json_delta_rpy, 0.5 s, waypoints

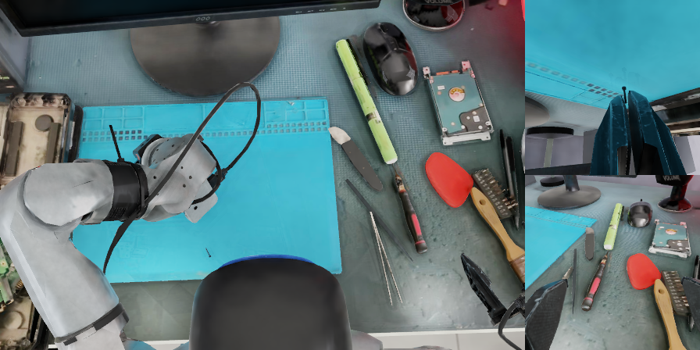R 162 -274 110, 88 40 -27, 40 -91 -3, 82. L 315 167 38, 36 42 -83, -71 70 4, 1. Camera -2 15 851, 33 -1 -94, -3 -100 0

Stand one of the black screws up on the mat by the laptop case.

{"right": {"position": {"x": 0.0, "y": 0.0, "z": 0.1}}, "left": {"position": {"x": 11.4, "y": -5.7, "z": -8.3}, "rotation": {"roll": -0.4, "pitch": -2.0, "yaw": -0.7}, "grip": 0.00}}
